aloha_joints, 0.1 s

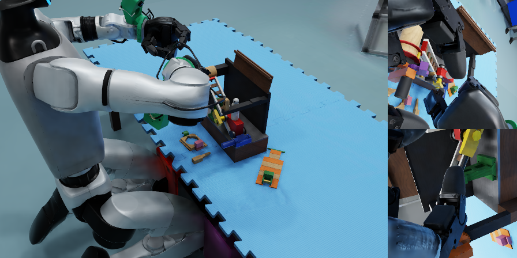R joints -72 -52 90 -17 -60 0 14, 318 -66 147, 66 -42 -63, 10 87 -48, 41, tips 4 60 127, 1 110 120, -42 46 51. L joints -28 55 -30 -1 -50 7 -20, 291 62 242, -40 -91 -13, -89 42 -19, 51, tips -8 -57 130, -9 -116 125, -46 -48 60. Camera -94 -681 655, 41 67 -62, 85 -53 0
[-0.481, 0.951, -0.518, -0.021, -0.865, 0.119, -0.341, 0.53, -0.008, -0.057, 0.130, -0.009, -0.116, 0.125, -0.046, -0.048, 0.060, -1.248, -0.908, 1.578, -0.288, -1.044, -0.009, 0.244, 0.43, 0.004, 0.060, 0.127, 0.001, 0.110, 0.120, -0.042, 0.046, 0.051]

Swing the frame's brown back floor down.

[-0.481, 0.951, -0.518, -0.021, -0.865, 0.119, -0.341, 0.60, -0.008, -0.057, 0.130, -0.009, -0.115, 0.125, -0.046, -0.048, 0.060, -1.239, -0.950, 1.520, -0.296, -0.970, 0.023, 0.198, 0.50, 0.004, 0.060, 0.127, 0.002, 0.110, 0.120, -0.042, 0.046, 0.051]
